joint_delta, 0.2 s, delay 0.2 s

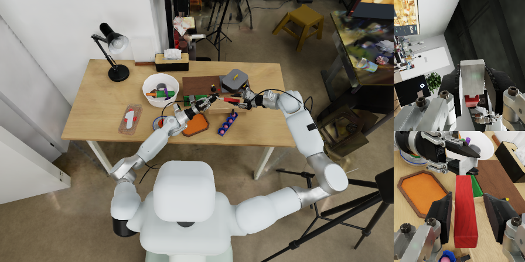R joints 30 22 -52 84 52 -9 -58, 594 -203 285, 40 77 -49, 90 -25 35, 36. L joints 17 -71 20 -72 -128 25 25, 632 -133 268, 39 -82 41, -26 33 91, 22. Camera -146 -24 1243, 50 -1 -87, 2 -100 2

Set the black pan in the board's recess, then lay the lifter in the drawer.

R485520494507499498533464 L499501500500499499500478
